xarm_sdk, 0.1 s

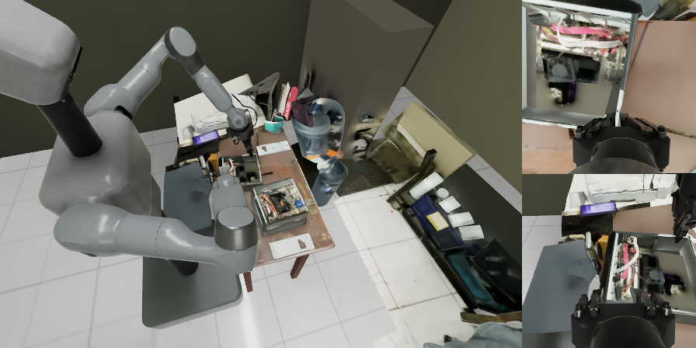R 335 137 85, 0 64 -77, 100 1 0, 50. L 499 292 49, 17 1 -99, -3 100 1, 9. Camera 325 -527 1024, 16 57 -81, 96 -27 0
right.set_servo_cartesian([334.8, 137.5, 84.7, 179.9, -39.8, 90.4])
right.set_gripper_position(471)
left.set_servo_cartesian([499.1, 291.8, 49.4, 179.4, 9.7, -178.6])
left.set_gripper_position(88)

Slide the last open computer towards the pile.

right.set_servo_cartesian([334.7, 137.6, 84.8, 179.9, -39.8, 90.4])
right.set_gripper_position(474)
left.set_servo_cartesian([499.2, 289.6, 49.4, 179.7, 9.7, -178.6])
left.set_gripper_position(0)
